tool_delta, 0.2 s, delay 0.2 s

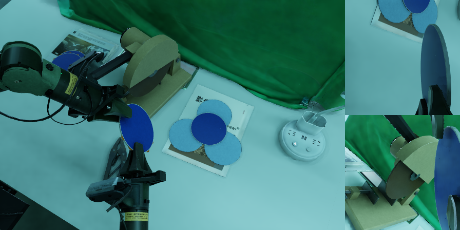R -77 586 228, -2 -4 100, 81 -58 -1, 3. L -110 532 288, 59 81 4, 81 -59 0, 26. Camera 829, 1 88 47, 100 -1 0

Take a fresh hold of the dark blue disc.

R499499500500500500497 L493497521502498499496
